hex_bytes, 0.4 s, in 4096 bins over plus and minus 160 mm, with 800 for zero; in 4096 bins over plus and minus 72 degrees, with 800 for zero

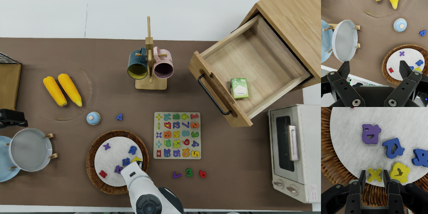R -117 824 -179, -26 97 5, 21 0 98, 36. L -433 504 10, -1 100 -10, 94 4 34, 87. Camera 859, 0 99 15, 100 0 0

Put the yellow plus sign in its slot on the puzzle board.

80A8068077FE803802A27800800800800800800000
